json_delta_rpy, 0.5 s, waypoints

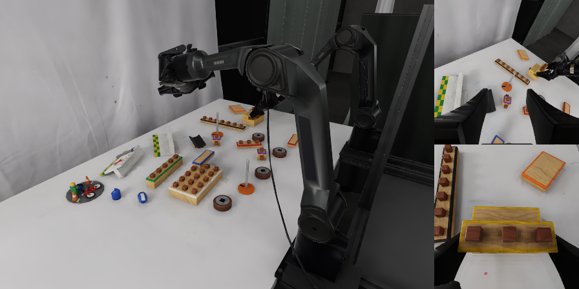R 440 -340 62, 71 -4 -70, -5 -100 0, 95. L 470 97 275, 42 -80 -42, -76 -56 32, 48. Camera -47 715 497, 50 -73 -47, -83 -56 0

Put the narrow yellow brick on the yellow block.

{"right": {"position": {"x": -0.1, "y": -0.6, "z": -7.5}, "rotation": {"roll": 0.1, "pitch": 0.0, "yaw": 0.0}, "grip": 0.54}, "left": {"position": {"x": -0.2, "y": -0.2, "z": 0.2}, "rotation": {"roll": -0.1, "pitch": 0.0, "yaw": -0.1}}}
